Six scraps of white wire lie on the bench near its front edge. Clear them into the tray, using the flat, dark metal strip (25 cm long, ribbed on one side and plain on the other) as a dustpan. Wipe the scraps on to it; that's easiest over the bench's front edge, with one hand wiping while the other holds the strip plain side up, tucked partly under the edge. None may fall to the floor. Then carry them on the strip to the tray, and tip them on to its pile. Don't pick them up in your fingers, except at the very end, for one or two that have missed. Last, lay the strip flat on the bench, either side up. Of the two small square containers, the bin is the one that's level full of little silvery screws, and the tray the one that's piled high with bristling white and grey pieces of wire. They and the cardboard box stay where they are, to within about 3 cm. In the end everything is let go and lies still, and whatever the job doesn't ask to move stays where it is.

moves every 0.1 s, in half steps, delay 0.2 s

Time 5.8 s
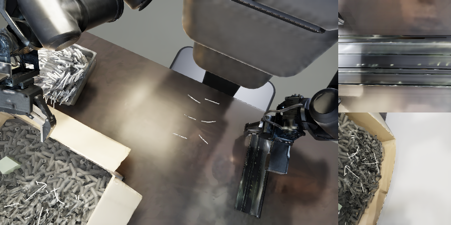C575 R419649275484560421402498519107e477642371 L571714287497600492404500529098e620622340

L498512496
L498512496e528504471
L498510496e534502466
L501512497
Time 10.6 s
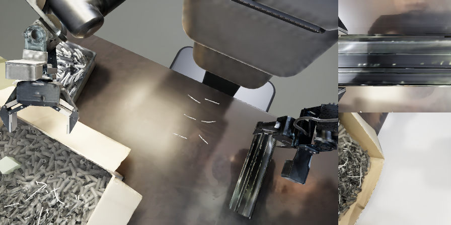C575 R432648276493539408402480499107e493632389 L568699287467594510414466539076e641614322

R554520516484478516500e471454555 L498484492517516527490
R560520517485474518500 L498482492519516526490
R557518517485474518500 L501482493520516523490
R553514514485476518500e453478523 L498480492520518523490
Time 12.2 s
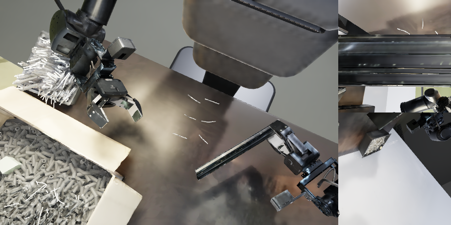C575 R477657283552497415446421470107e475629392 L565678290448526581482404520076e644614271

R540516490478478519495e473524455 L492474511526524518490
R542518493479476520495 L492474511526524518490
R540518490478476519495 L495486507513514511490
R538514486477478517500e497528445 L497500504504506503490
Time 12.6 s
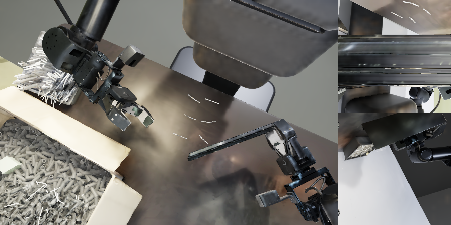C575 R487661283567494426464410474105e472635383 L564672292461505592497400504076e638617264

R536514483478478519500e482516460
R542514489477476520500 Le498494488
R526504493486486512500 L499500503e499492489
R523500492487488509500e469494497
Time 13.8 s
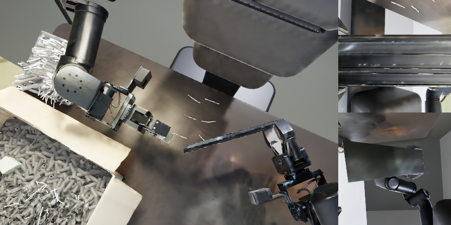C575 R505670280588497453495400496101e459638372 L564671292465500594500400500076e635618261

R508504498496494505500e471490493
R510504497494494506500e467490493
R510506501496492505500
R505502502
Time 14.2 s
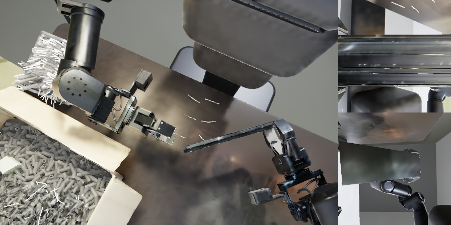C575 R507670280590499457498400499101e456637370 L564671292465500594500400500076e635618261

hold
hold
hold
hold
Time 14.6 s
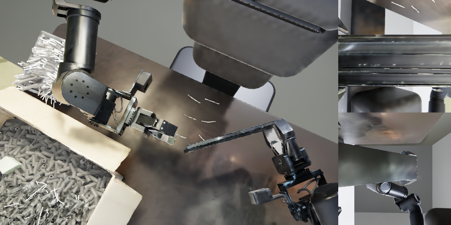C575 R508671280591499459499400500101e454637369 L564671292465500594500400500076e635618261

R514504492
R525504487500502500500
R529502486
R518500492
R517500493502502499500
R516502491
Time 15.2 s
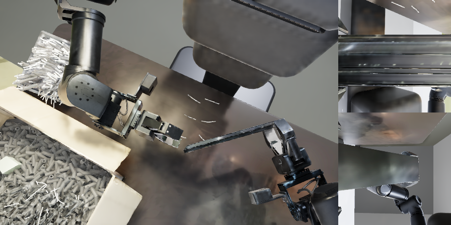C575 R512672278591499458500400500101e456638368 L564671292465500594500400500076e635618261

R515500494e500500500
R513500495499502498500e497500499
R510504497
R510502497
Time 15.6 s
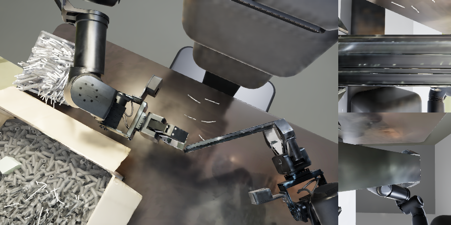C575 R514672276590499457499400500101e457639368 L564671292465500594500400500076e635618261

R511500494
R511500494
R507500496500502500460
R504500498500502500460
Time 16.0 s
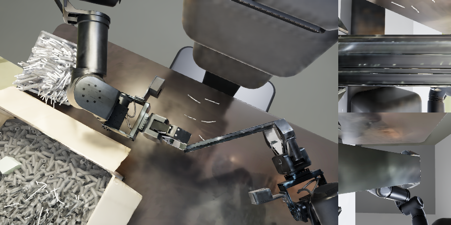C575 R516672276590499457499400500101e458639367 L564671292465500594500400500076e635618261

R502498499499500498460
R502498499499500498460
R502498499502500499460
R502498499500500500460
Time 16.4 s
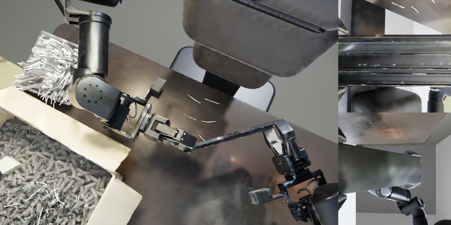C575 R516673276590499457499400500076e458639367 L564671292465500594500400500076e635618261

hold
hold
hold
hold
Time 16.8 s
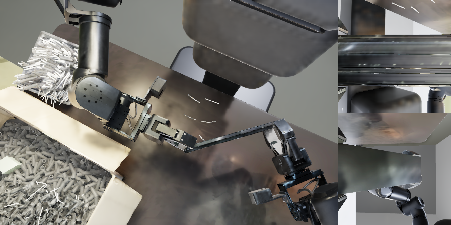C575 R517672276590499457499400500076e458639367 L564671292465500594500400500076e635618261

L498498501500500500521
L498498501500500500521
L500500500500500500518
L500502500497500499506
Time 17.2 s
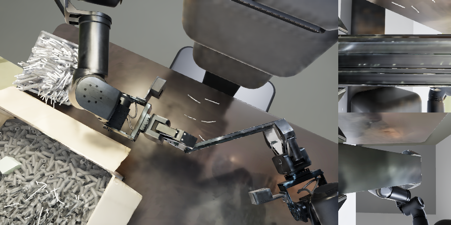C575 R517672275590499457499400500076e458639367 L564671292465500594500400500083e635618261

hold
hold
hold
L506500483
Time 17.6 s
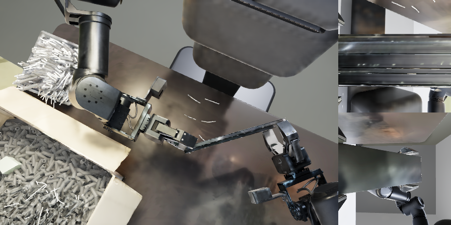C575 R517672275590499457499400500076e458639367 L564671293465500594500400500095e635618261

L511498471
L510500469
L509502479
L509502484
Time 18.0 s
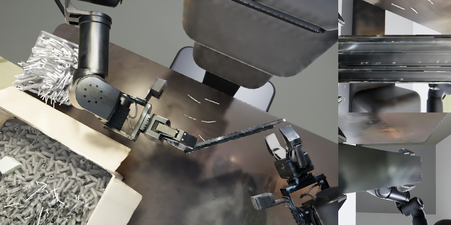C575 R517672275590499457499400500076e458639367 L565670289465500594500400500095e635617260

L508502486
L506502490
L506502490
L508502489e498486483
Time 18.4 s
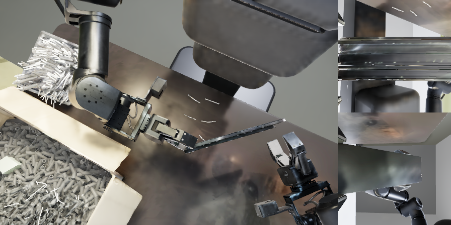C575 R517672275590499457499400500076e458639367 L566670285465501594500400501095e635616258

L506502490e498486480
L506502494
hold
hold
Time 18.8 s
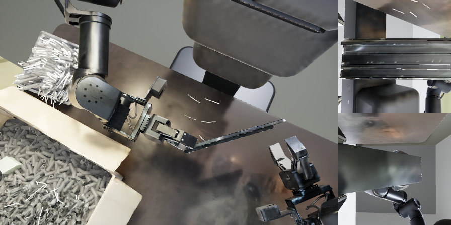C575 R517672275590499457499400500076e458639367 L567670283465500594500400501095e635614256

hold
hold
hold
hold
hold
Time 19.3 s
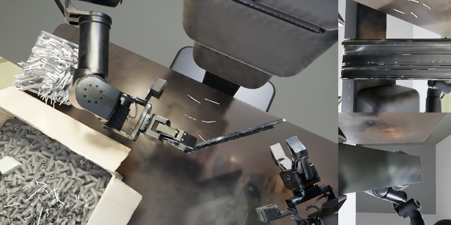C575 R517672275590499457499400500076e459639368 L567670283465501594500400501095e635614255

R489508526512504498490 L487508501497508511494
R480516554525510495490 L473516501491514521494
R481520554523508496490 L472512504494512517500
R483520557523508496490 L474512503494514517493
R477518563526510497490 L470518503491518521494
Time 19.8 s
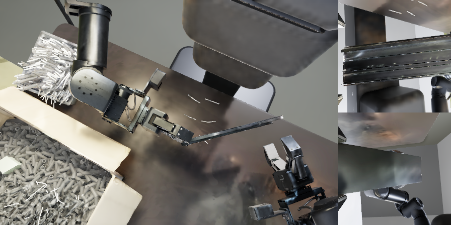C575 R514674281588502453497401490076e459637373 L564672283471502596509400504091e632617255

R481518556522508499490 L472512504494514517495e471508480
R482518555523508496490 L472512504494514517492e471504477
R479518562528510496490e488460548 L472520499488516520493
R482518555522506499490e485464540 L473514501492514518495
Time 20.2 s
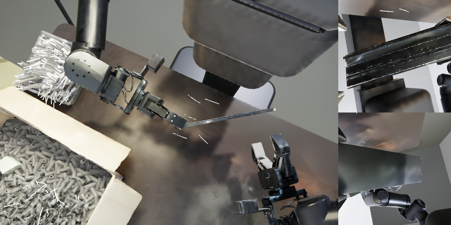C575 R511677291585508448494403475076e459632383 L559675284480504598522403508084e626620252

R483520560522506499490 L474512503494514517492
R480518563527510495490 L470516503491516521493
R483518557523508496490 L474512503494514517495e470502478
R483518557524508498490 L473514501494514517493e468498474
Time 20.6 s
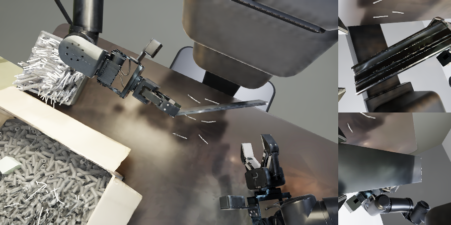C575 R507680302582515445490409459076e458626391 L554679284490509599537408512075e621622250

R477518563526510497490 L471520498488518520494
R482518555521506497490 L475514500491514516495
R483518557524506498490 L474512503494514517492
R477518563528510496490 L471518502491518521493
